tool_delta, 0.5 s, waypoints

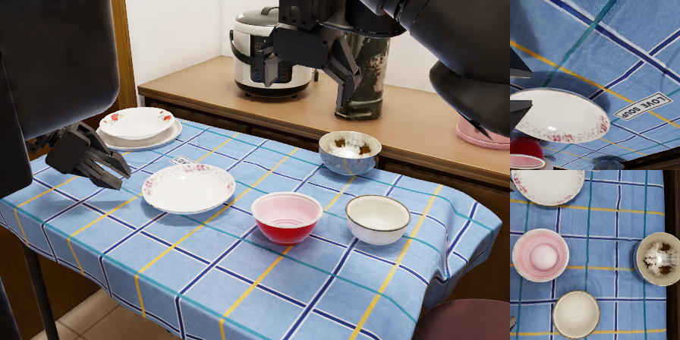R 74 251 656, 3 97 23, 87 9 -49, 107. L -248 432 746, 75 66 8, 66 -75 8, 23. Camera 496, 0 49 87, 100 0 0

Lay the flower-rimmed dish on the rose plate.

R500500500500500500500 L504503556500500500501
